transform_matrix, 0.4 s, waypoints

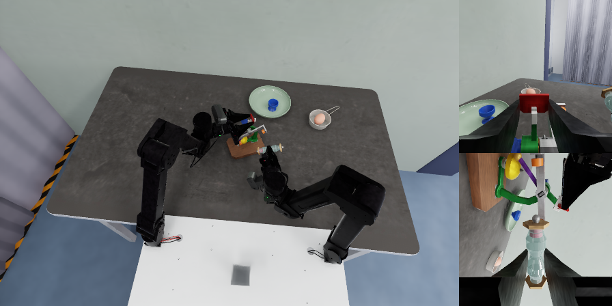R 309 -75 137, 100 5 -9, 7 35 93, 20. L 421 9 163, 39 -92 7, -92 -39 0, 34. Camera -181 40 911, 52 3 -86, 9 -100 1
right matrix: -0.073 0.066 0.995 0.309 0.935 0.352 0.045 -0.075 -0.347 0.934 -0.088 0.137; gripper: 0.020
left matrix: -0.027 -0.922 0.386 0.421 0.064 -0.386 -0.920 0.009 0.998 0.000 0.070 0.163; gripper: 0.034

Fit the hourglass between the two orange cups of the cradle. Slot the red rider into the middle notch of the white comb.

right matrix: -0.071 0.066 0.995 0.310 0.936 0.350 0.044 -0.075 -0.345 0.934 -0.087 0.137; gripper: 0.012
left matrix: -0.023 -0.921 0.389 0.421 0.063 -0.390 -0.919 0.009 0.998 0.003 0.067 0.155; gripper: 0.015
